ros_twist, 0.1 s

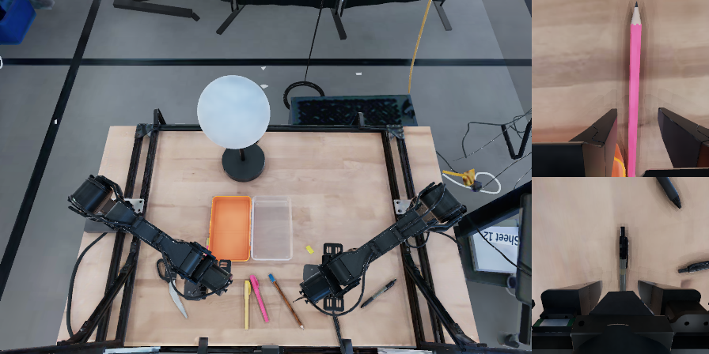R -172 -182 33, 3 -3 -100, -100 6 -3, 47. L -153 200 34, 3 3 -100, 3 100 3, 30. Camera -296 2 1033, 41 1 -91, 1 -100 -1

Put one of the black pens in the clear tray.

right_twist: {linear: {x: 0.000, y: 0.000, z: 0.000}, angular: {x: 0.01, y: 0.02, z: -0.08}}
right_gripper: {position: 0.046}
left_twist: {linear: {x: 0.000, y: 0.001, z: -0.014}, angular: {x: 0.00, y: 0.00, z: 0.00}}
left_gripper: {position: 0.029}
